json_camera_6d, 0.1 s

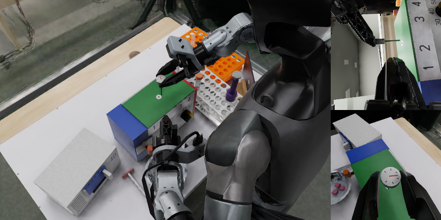R -9 -77 715, -82 46 33, -24 -81 54, 26. L 1 23 683, -3 -73 68, 0 68 73, 0. Camera 773, 0 -55 -84
{"right": {"position": [-0.009, -0.077, 0.715], "rotation": [-0.515, -0.364, -0.776, -0.238, -0.809, 0.537], "gripper": 0.026}, "left": {"position": [0.001, 0.023, 0.683], "rotation": [1.000, -0.021, 0.017, 0.002, 0.682, 0.731], "gripper": 0.000}}

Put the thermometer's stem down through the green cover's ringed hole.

{"right": {"position": [-0.012, -0.080, 0.711], "rotation": [-0.492, -0.371, -0.788, -0.240, -0.812, 0.532], "gripper": 0.015}, "left": {"position": [0.001, 0.023, 0.683], "rotation": [1.000, -0.021, 0.017, 0.001, 0.683, 0.731], "gripper": 0.000}}
